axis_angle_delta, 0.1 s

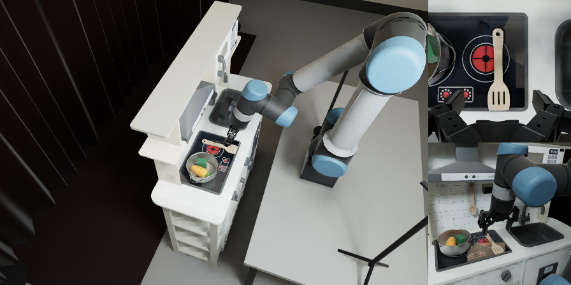R 390 110 86, 27 0 -96, 2 -100 0, 85. Camera 180 884 1077, 20 -58 -79, -94 -34 1

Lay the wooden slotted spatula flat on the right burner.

done
